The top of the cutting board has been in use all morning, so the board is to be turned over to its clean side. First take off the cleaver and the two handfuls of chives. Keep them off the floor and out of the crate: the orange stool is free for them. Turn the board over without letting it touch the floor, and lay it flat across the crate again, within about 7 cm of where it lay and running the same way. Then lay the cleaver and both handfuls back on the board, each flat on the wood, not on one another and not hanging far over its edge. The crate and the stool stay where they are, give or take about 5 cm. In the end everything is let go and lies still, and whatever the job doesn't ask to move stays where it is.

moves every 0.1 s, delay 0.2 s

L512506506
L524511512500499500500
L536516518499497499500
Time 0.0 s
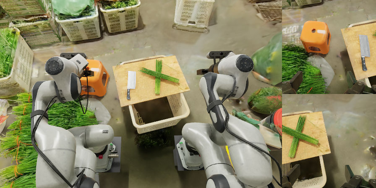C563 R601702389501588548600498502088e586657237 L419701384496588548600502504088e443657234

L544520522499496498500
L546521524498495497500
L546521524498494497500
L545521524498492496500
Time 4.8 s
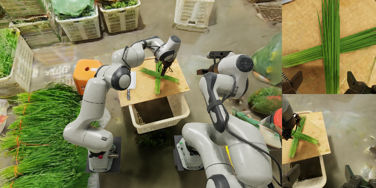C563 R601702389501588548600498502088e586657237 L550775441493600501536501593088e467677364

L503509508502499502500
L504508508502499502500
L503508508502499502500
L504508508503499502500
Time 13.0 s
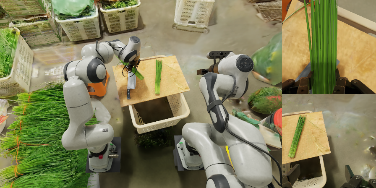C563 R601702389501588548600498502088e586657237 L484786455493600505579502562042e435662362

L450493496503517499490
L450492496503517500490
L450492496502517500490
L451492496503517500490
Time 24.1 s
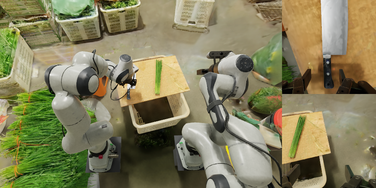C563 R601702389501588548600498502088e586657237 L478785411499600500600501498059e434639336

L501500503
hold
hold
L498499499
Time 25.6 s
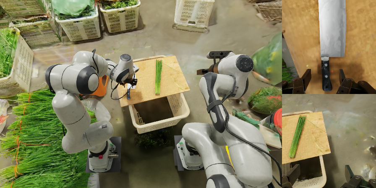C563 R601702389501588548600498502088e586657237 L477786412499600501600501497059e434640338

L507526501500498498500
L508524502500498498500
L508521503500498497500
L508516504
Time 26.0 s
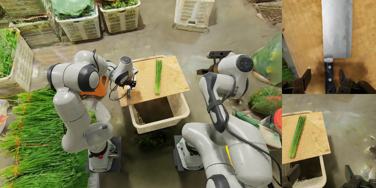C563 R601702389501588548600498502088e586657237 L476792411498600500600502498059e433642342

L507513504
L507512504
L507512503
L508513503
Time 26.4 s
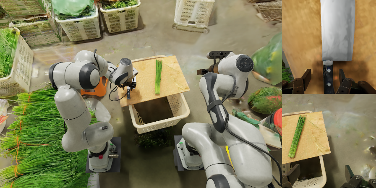C563 R601702389501588548600498502088e586657237 L476796412499600499600501498059e433645345

L508513503
L508510503
L507508503
L507505503
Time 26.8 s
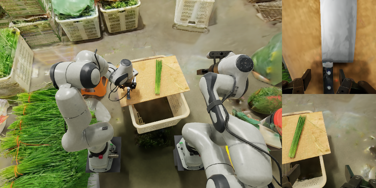C563 R601702389501588548600498502088e586657237 L476798412498600499600501498059e433646347

L506504503
L507504502
L507504502
L506504501
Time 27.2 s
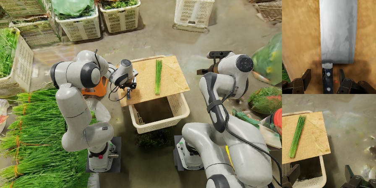C563 R601702389501588548600498502088e586657237 L477799412499600499600501498059e433647348

L504503501
L502502501
hold
hold
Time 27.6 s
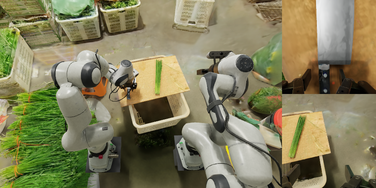C563 R601702389501588548600498502088e586657237 L478800412500600500600500499059e433647348

hold
hold
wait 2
L499499499500500501460
L499499499500500501460
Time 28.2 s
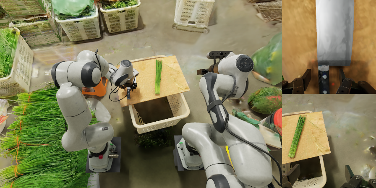C563 R601702389501588548600498502088e586657237 L478800412501600500600499499059e433647349

L499499499500500501460
L499499499500500501460
L499499499500500500472
L499499499500500500471
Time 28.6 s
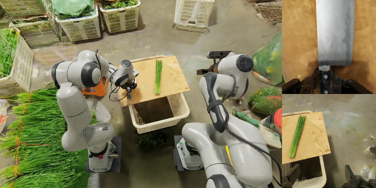C563 R601702389501588548600498502088e586657237 L478800412500600500600500499029e433647349

L499499499500500500472
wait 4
L498485500
L497472500
L490459504
L482449506
L470451510
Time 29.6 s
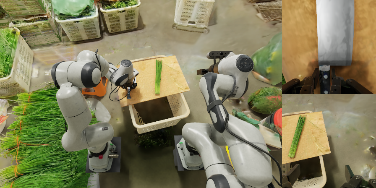C563 R601702389501588548600498502088e586657237 L479797413500600500600500500029e433646346

L461458512
L455470512500502500490
L455480513
L456488513499503499490
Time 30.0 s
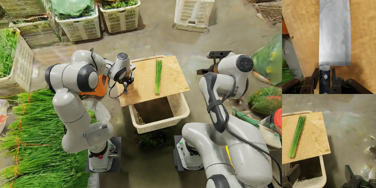C563 R601702389501588548600498502088e586657237 L469785418499600501600501499029e432641339

L458492515498504498490
L458494518498504498490
L457495521498504498490
L458497523498503498490
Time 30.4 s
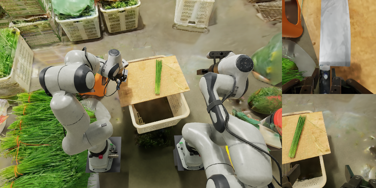C563 R601702389501588548600498502088e586657237 L455783422498600501600502496029e428640337

L459500524498503497490
L460503525498504496490
L460505526499504496490
L459506527499504496490
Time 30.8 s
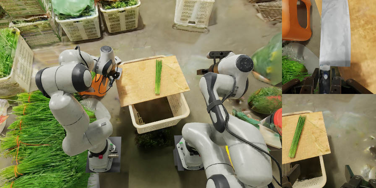C563 R601702389501588548600498502088e586657237 L442782428497600501600504493029e425641338

L459506527499504496490
L458505527498504497490
L457505527498504497490
L456505528499504497490
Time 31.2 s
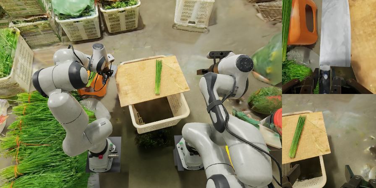C563 R601702389501588548600498502088e586657237 L429782434498600501599502489029e420643340

L456506528499505497490
L456506528499505497490
L456506527499505498490
L456506528499505498490
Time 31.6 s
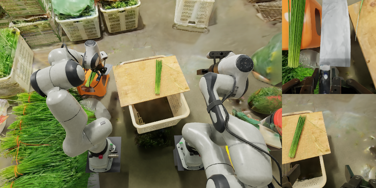C563 R601702389501588548600498502088e586657237 L416783441498600501599502486029e415647343

L455505528499506498490
L455505529500506498490
L454505529500506498490
L454506529500505498490
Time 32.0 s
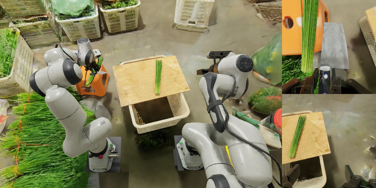C563 R601702389501588548600498502088e586657237 L404784447498600500598502483029e410652347

L452508530500505498490
L447512533501503498490
L442516535502502498490
L441522536503501498490
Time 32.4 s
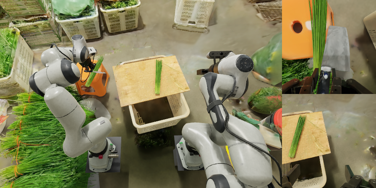C563 R601702389501588548600498502088e586657237 L394783451498600498597501476031e406657350

L441527535503501498468
L445533534503501498467
L447538533503500499467
L454544530503500499490
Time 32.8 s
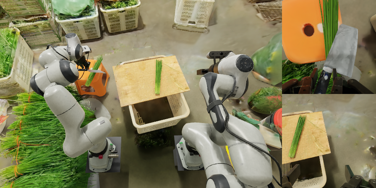C563 R601702389501588548600498502088e586657237 L381787457499600497596500473033e401665354

L464550525502501499476
L479554519501502498483
L489552515
L500500500500500500500
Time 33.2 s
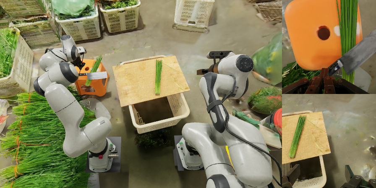C563 R601702389501588548600498502088e586657237 L369798463499600499597501474000e397676359

L500500500
L499490498
L498495496
L499501493
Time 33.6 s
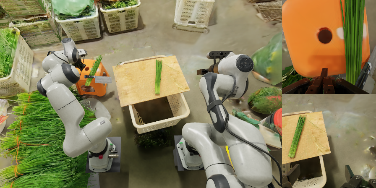C563 R601702389501588548600498502088e586657237 L369802465499600500596501474000e397681361

L500505492
L500505492
L501504492
L501503494
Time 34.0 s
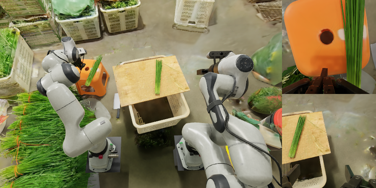C563 R601702389501588548600498502088e586657237 L369801465498600500596502474000e397680361

L501502496
L501500498
hold
hold
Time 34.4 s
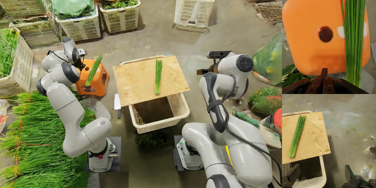C563 R601702389501588548600498502088e586657237 L369802464498600499597501474000e397680361

hold
L510498489500500499540
L520498478500500499540
L530498469501499498540
L535497464502498498540
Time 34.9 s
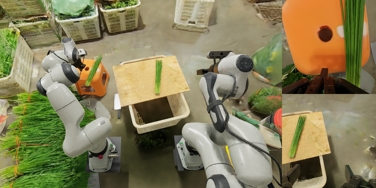C563 R601702389501588548600498502088e586657237 L370802462498600498597501474015e397677360

L537495461502496497532
L537494460503495496520
L538494461503494495507
L538494462504493494500
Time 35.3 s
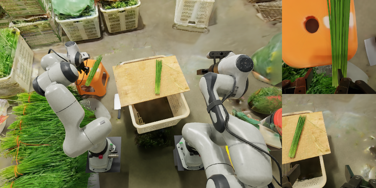C563 R601702389501588548600498502088e586657237 L380803452500600498597500477059e399669356

L539494463504493494500
L539494464505493494500
L539494465505493495500
L539493466505493495500
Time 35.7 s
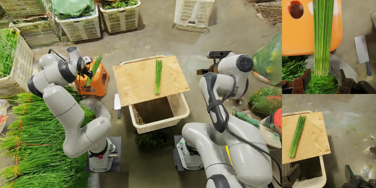C563 R601702389501588548600498502088e586657237 L389802440504600500599496484060e401660350

L539494466504493495500
L538494467504493495500
L537497468504493495500
L536499469505494496500
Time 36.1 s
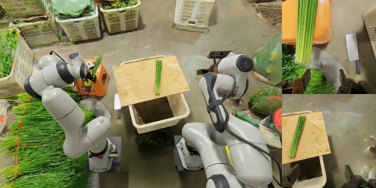C563 R601702389501588548600498502088e586657237 L400803429509600503599491492060e404654345

L535504470505494496500
L535507470505493496500
L534512472505493495500
L532515474505493495500
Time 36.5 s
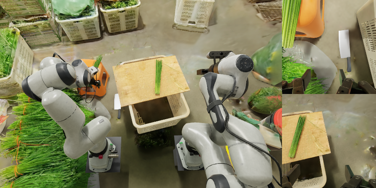C563 R601702389501588548600498502088e586657237 L409805418512599506599488498060e406650342

L529521478504495496500
L526526482504496497500
L521535487503498498500
L519542491503499499500
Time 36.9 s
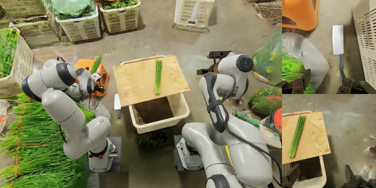C563 R601702389501588548600498502088e586657237 L417810407515598508599484504060e406650343

L517549497
L515553500
L512555503
L509556507
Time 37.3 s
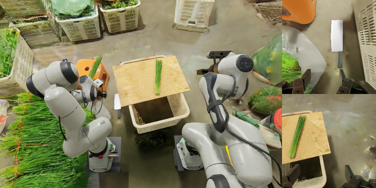C563 R601702389501588548600498502088e586657237 L421821401516598509598484506060e406657349

L507557509
L507558510
L509559509
L511559509
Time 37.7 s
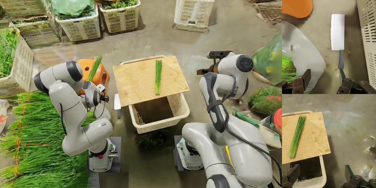C563 R601702389501588548600498502088e586657237 L423835399516598509598483506060e406668358

L515558509
L518558509
L523555510
L527554510
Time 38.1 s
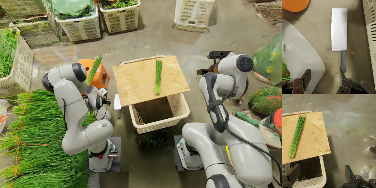C563 R601702389501588548600498502088e586657237 L425847398517598509598483506060e406680365

L522540511
L523535511
L522530511
L521528510
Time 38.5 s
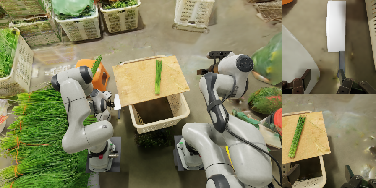C563 R601702389501588548600498502088e586657237 L432861398517598509598482505060e410693371

L516523509
L515521508
L514520508
L513519507
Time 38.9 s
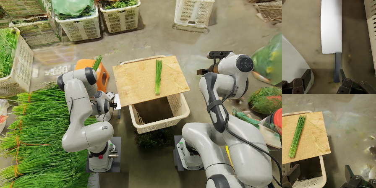C563 R601702389501588548600498502088e586657237 L437865399517598509598483505060e414698373

L513518507
L513517506
L512517506
L512516506
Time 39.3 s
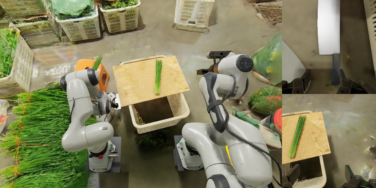C563 R601702389501588548600498502088e586657237 L439868399517598509598483505060e416701374

L512516506
L510514506
L508512506
L506510506
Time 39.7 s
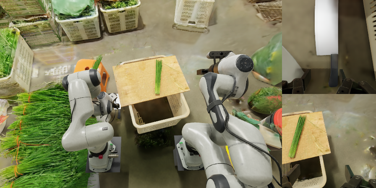C563 R601702389501588548600498502088e586657237 L441870399517598509598483505060e418703375

L505509505
L505508504
L504506502
L502503501
